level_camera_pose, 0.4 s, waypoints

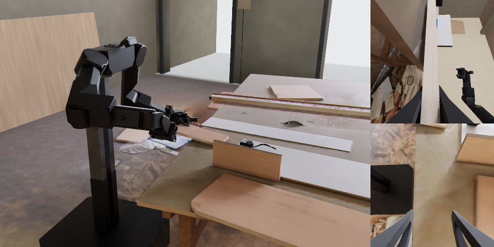R -69 612 1491, 26 73 63, 92 1 -39, 54. L 13 796 2118, 38 9 -92, 3 -100 -9, 17. Camera 829, 0 34 94, 100 0 0
R483653623526573563592501461054 L503699779538509408503400491017

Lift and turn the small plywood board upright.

R483653623526573563592501461055 L507689773523519405479405476000
